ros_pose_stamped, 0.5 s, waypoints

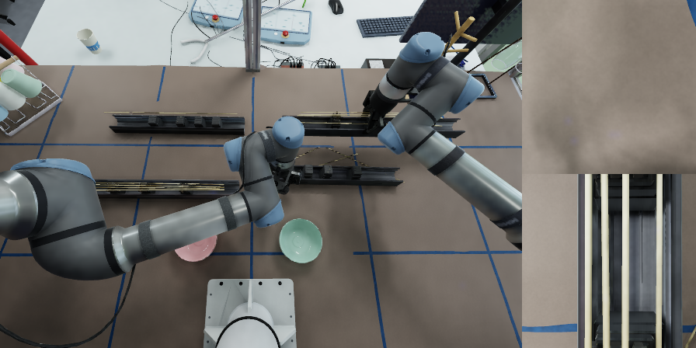R 614 -397 124, -1 0 -100, -100 1 1, 58. L 443 -91 28, -5 2 -100, 30 95 1, 88. Camera 164 -16 808, 37 -2 -93, -1 -100 2
right_pose: {position: {x: 0.6141, y: -0.3974, z: 0.1242}, orientation: {x: 0.702, y: -0.712, z: -0.003, w: 0.001}}
right_gripper: {position: 0.0584}
left_pose: {position: {x: 0.4432, y: -0.0909, z: 0.0276}, orientation: {x: -0.151, y: -0.988, z: -0.007, w: 0.025}}
left_gripper: {position: 0.0878}

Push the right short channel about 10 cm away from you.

right_pose: {position: {x: 0.6140, y: -0.3975, z: 0.1241}, orientation: {x: 0.702, y: -0.712, z: -0.003, w: 0.001}}
right_gripper: {position: 0.0181}
left_pose: {position: {x: 0.4831, y: -0.0902, z: 0.0314}, orientation: {x: -0.146, y: -0.989, z: -0.004, w: 0.014}}
left_gripper: {position: 0.0874}
